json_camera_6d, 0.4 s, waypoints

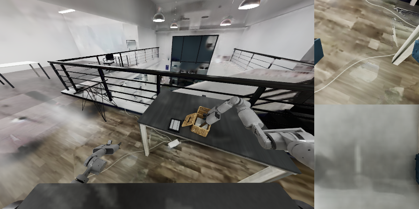R 412 172 812, -34 63 70, 53 -49 69, 75. L -401 373 836, 1 12 99, 100 -2 -1, 94. Base. Camera 671, -1 -81 -58
{"right": {"position": [0.412, 0.172, 0.812], "rotation": [-0.780, -0.603, 0.166, 0.527, -0.491, 0.694], "gripper": 0.075}, "left": {"position": [-0.401, 0.373, 0.836], "rotation": [-0.015, -0.993, 0.117, 1.000, -0.017, -0.010], "gripper": 0.094}, "base": [0.000, 0.000, 0.000]}

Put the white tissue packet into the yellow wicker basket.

{"right": {"position": [0.412, 0.179, 0.817], "rotation": [-0.779, -0.604, 0.165, 0.528, -0.492, 0.692], "gripper": 0.064}, "left": {"position": [-0.401, 0.373, 0.836], "rotation": [-0.014, -0.993, 0.118, 1.000, -0.015, -0.009], "gripper": 0.094}, "base": [0.000, 0.000, 0.000]}
